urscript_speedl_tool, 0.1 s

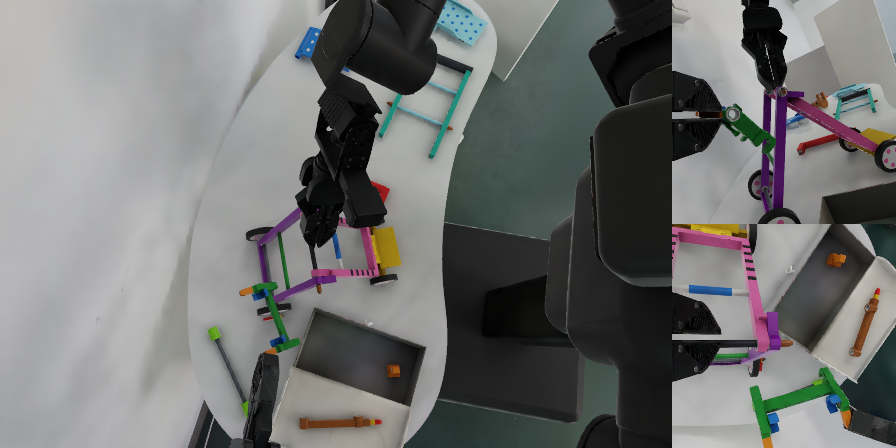R -40 726 154, -19 86 -47, -93 -31 -18, 7. L -104 713 -44, 9 26 96, -43 88 -19, 8. Camera 963, 0 97 24, 100 0 0

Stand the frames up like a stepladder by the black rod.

speedl(in_tool([0.000, 0.000, 0.000, 0.00, 0.00, 0.00]), a=5) # right
rq_move(255) # right
speedl(in_tool([-0.038, 0.016, 0.087, 0.07, 0.17, 0.11]), a=5) # left
rq_move(255) # left
